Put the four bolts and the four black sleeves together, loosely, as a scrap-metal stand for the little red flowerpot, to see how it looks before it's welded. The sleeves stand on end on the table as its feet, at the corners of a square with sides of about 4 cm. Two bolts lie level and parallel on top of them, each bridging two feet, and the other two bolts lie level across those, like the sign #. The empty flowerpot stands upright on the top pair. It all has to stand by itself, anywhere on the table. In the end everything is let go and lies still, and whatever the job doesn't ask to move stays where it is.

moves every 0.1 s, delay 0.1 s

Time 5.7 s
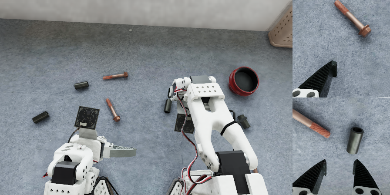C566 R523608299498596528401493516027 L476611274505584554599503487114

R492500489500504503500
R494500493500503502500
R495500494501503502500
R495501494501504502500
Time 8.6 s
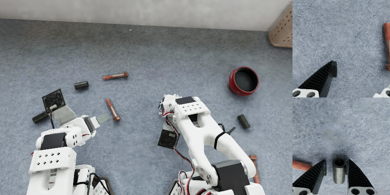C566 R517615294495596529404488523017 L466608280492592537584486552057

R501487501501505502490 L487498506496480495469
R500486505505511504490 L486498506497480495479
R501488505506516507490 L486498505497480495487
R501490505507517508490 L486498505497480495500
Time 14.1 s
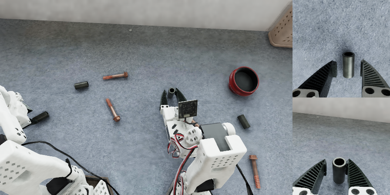C566 R521610303487528595599499514017 L430611284498600498441500581028

R500506499 L501516502
R500504500 L500509503
R500502500 L500503503
R500501499500500500514 L499500503501501501473
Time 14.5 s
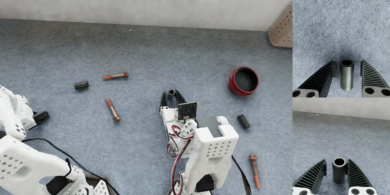C566 R521611303487527595599499514017 L430615284500600497440502580028

R500501499500500500509 L500500503500502500473
R496501499500498500508 L500500502500502500483
R493502498499497500500 L500500502501502501484
R494497498 L500494502501501501484
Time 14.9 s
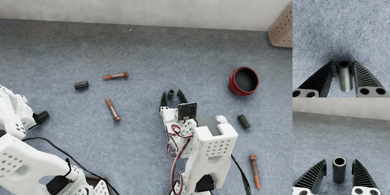C566 R521611303487527596599500513025 L429615285499600498440501580017

R497492498 L500487502
R500483499497500498500 L504486506503507503490
R504478499495501496500 L506485512507513507490
R511477498492502491500 L511488513507517507490
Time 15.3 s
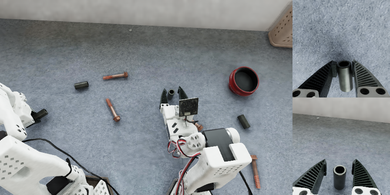C566 R521605303487530595599500514025 L431611287496600501445497583017

R516479496488503488500 L513490513507519508490
R520486495486504487500 L515492513508519508490
R521494495486504487500 L516494511508519508490
R522499494485503488500 L517495510508519508490
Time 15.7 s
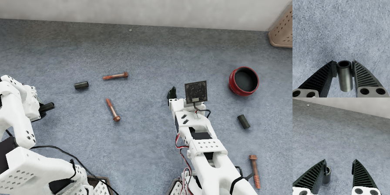C566 R529601301499552585599486510025 L437608291488599512468485594017

R522501494485503489500 L517495510508519508490
R521502494484502490500 L518495510508520508490
R521503493483501491500 L518496510508520508490
R522503493482501492500 L517496509509519508490
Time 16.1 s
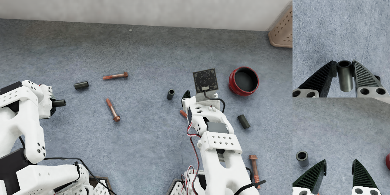C566 R538600298511568572596475510025 L444607295484595526495473596017

R522506492480500493500 L517495509509519508490
R521505493480499495500 L518495509508519508490
R521506493480499497500 L519495509509519508490
R522506493480499498500 L519496508509519509490
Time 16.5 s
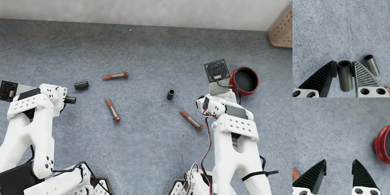C566 R547602294517585550595472516025 L451606298482590540522464590017

R522506492479498500500 L519496508509519509490
R523505492480497502500 L518495508509518509490
R523506492481497504500 L519494508510518509490
R523506492481497506500 L520495508510518509490
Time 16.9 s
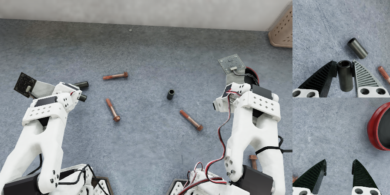C566 R557604291513596523595481525025 L458605301485582555548458577017

R523506492482497507500 L520495508510518509490
R523506492484496509500 L520495508511518509490
R521507492485496510500 L520495507511517508490
R516509493488495510500 L521496506511517508490
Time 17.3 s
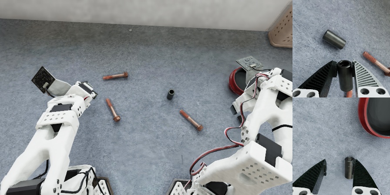C566 R566607287500600498595500530025 L466604304491573568569455557017

R511511494490495509500 L521495507512517509490
R505507497495497505500 L522495507511517509490
R501502499 L523496506511517508490
L524497505511517508490
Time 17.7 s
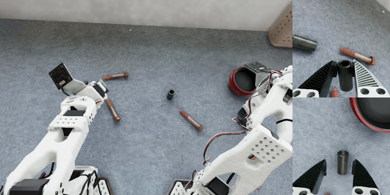C566 R569609285493599489594510532025 L475602307501560580584456532017

L524498505512517508490
L525498504512516508490
L525498504512516508490
L526497504513516508490
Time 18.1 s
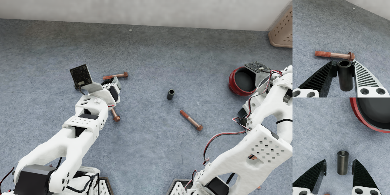C566 R569609285493599489594510533025 L485602309514548587593463506017

L527497503513515508490
L528496503514515507490
L529495503515515507490
L530495503516514506490
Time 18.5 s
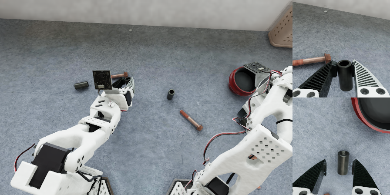C566 R569609285493599489594511533025 L495602309529535589594473480017

L531495503516514505490
L529496501516513505490
L526497500515511504490
L518498500510507503490
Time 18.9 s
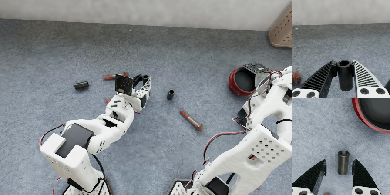C566 R569609285493599489594511534025 L507603309542521588590485460017

L513499500510505502490
L512501498510505502490
L512503497508505502490
L510500499508504501490
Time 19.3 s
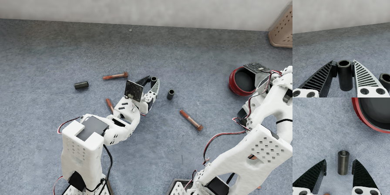C566 R569609285493599489594511534025 L511604309548514587588491453017

L506498500506502501490
L505499500506502501490
L505501499506502501490
L506502498506502500490
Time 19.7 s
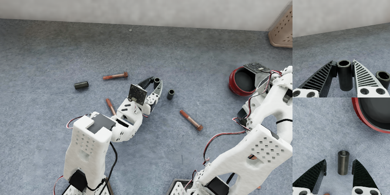C566 R569609285493599489594511534025 L513606309550509586587495450017

L506502498506502500490
L504500499505502501490
L502497500503501501490
L502496500503501500490
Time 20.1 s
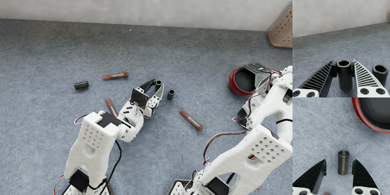C566 R569609285493599489594511534025 L513607308551507586586496449017

L502497500
L502496500
L502496500
L501497500
hold
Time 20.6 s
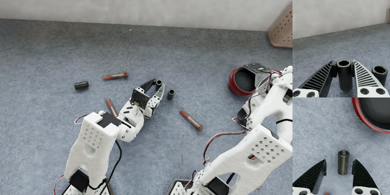C566 R569609285493599489594511534025 L514607308551506586586497449017

hold
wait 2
R501505501501499500500 L502502501502500502490
R502510501501498499500 L503504502504501505490
R500515499500499501500 L503506502503501504490
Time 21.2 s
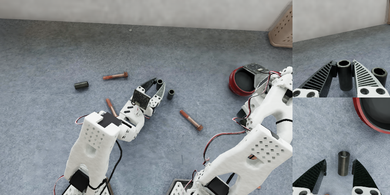C566 R569611285493599489593511535025 L514607309552505585585502448017

R498517497498499502500 L502505501502500502490
R500510498 L501503500
R502504499499501501500 L500502500
R503503499499501501475 L500501500500500500514
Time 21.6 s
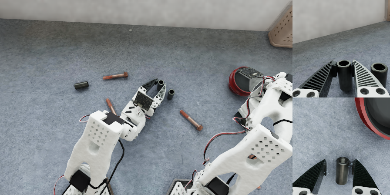C566 R569615285491599488593512536025 L515608309552504585585505448017

R503502500500501500475 L500501500499500500510
R502500500500501500484 L497501502500499500508
R501500500500501500484 L493502504499497501500
R502494500501501499484 L493498503498498501500
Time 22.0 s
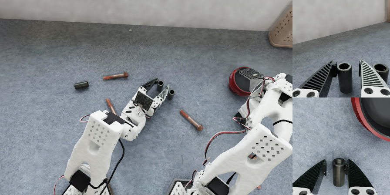C566 R570615285492599488593512535017 L515608309552503585585505448026

R502488501502501498490 L496494500497499502500
R496484506506501494490 L494484502495498500500
R490481512511501490490 L491480502491497499500
R480484513514502489490 L486478503487494496500
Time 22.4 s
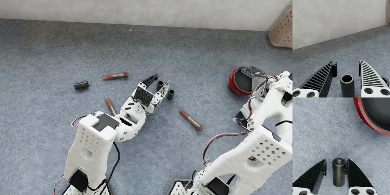C566 R568611286497600495594504535017 L514601310551505586586504449026

R473487513516501489490 L482481504483492494500
R470488510518500491490 L479489503482490493500
R470490508518500493490 L478497502482489493500
R470490508519500495490 L478503501482489493500
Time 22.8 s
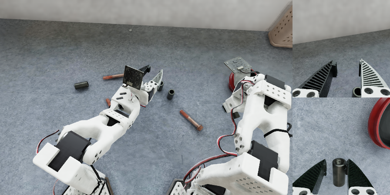C566 R556606291512597522593481533017 L506595312541524588591484462026

R471490508520499497490 L478504501483488492500
R471490508521499499490 L478506501482488492500
R472490508521499501490 L478505501483487492500
R472489508520498502490 L479504500484487492500
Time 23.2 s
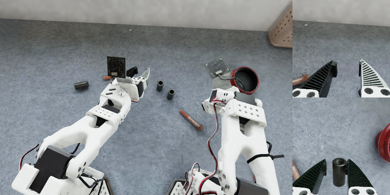C566 R545603294514588546591471528017 L499597312531539587593470480026

R472490508520498504490 L479504500485486492500
R473490508520497506490 L480504500485486492500
R473490508520497507490 L480503501486485491500
R473489508519496509490 L481503500486485491500
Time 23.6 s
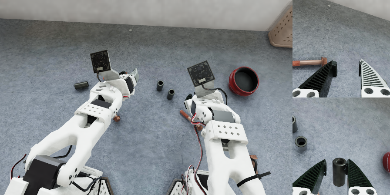C566 R534600298506573568592470524017 L492599312520555581591459505026

R472490507518496510490 L481503500487485492500
R472490508518495512490 L481502500487484492500
R472490507517495513490 L481503500487484491500
R472492506515494514490 L481503500488484492500
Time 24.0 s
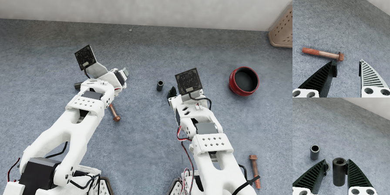C566 R523597302491553584594478524017 L485599312511567573583453531026

R471494506514493514490 L482504499487483492500
R472502504512493515490 L482505498487483492500
R474510501511493515490 L482506498487483492500
R480520499508494512490 L482506498487482492500
